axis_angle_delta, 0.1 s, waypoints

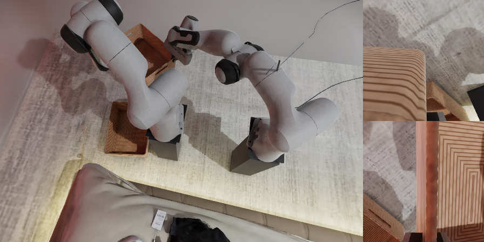R -402 -599 368, -8 20 -98, -80 57 18, 6. L -485 -316 367, 36 -32 -87, 58 82 -6, 4. Camera 319 -104 1493, -34 -7 -94, -20 98 0

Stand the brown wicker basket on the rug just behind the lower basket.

right position: 0.2 0.0 0.0; rotation: 0.37 0.71 0.59 0.4; gripper: 0.0
left position: 0.0 -0.1 0.1; rotation: -0.66 0.46 0.59 0.4; gripper: 4.3
